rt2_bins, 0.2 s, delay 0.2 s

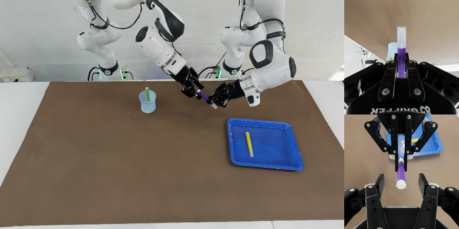R 461 115 243, 18 68 -71, 97 -26 0, 60. L 472 161 203, -19 -68 -71, 97 -26 -1, 15. Camera 1050 -31 878, -59 2 -80, 3 100 1

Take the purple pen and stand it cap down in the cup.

0 128 128 128 128 128 128 254 128 128 128 128 128 128 254
